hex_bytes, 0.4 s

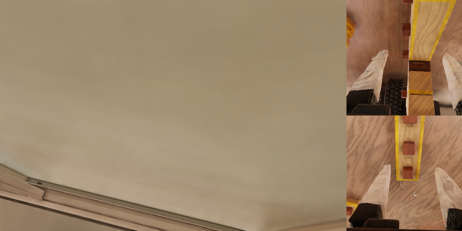R -268 880 505, -7 98 16, 89 -1 45, 50. L -55 864 456, 5 95 32, -98 -1 19, 60. Camera 952, 0 89 46, 100 0 0

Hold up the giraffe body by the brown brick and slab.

8008008008008008008247E48068868077F880363A
